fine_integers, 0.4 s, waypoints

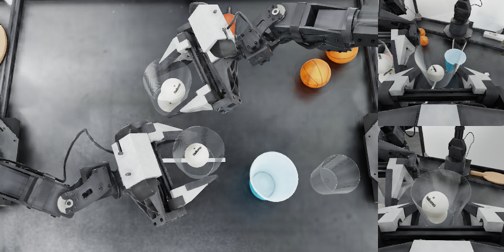R 73 43 220, -34 83 -44, 93 38 0, 67. L -35 -14 222, 35 -84 -42, -92 -38 0, 67. Camera -156 -1 809, 28 1 -96, -1 -100 -1
7332,4297,21975,-11814,-17512,-7303,6734,-3532,-1429,22179,18588,-12426,11976,6662

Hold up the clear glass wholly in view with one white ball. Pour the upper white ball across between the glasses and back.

7848,4582,22261,-11825,-17435,-7469,6582,-4034,-1410,22185,18443,-12607,11848,6392
